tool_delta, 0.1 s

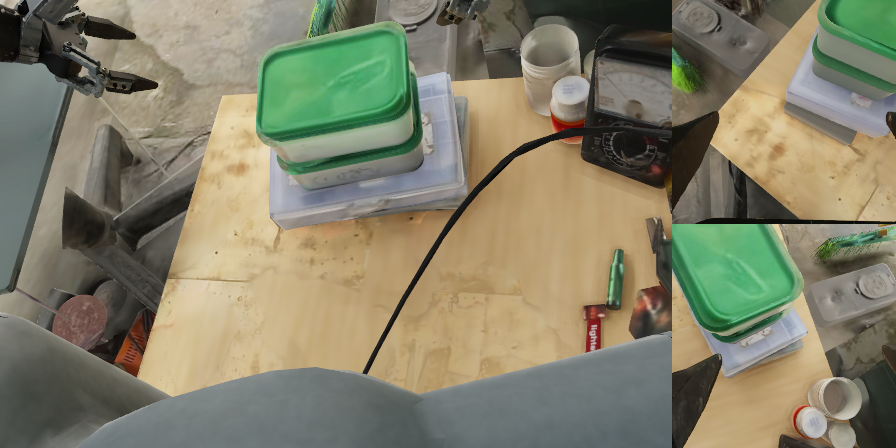R -42 504 543, -47 80 37, 42 -17 89, 101. L -417 555 587, 59 76 27, 45 -3 -89, 101. Camera 830, -27 83 49, 95 31 0

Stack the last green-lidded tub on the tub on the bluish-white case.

done
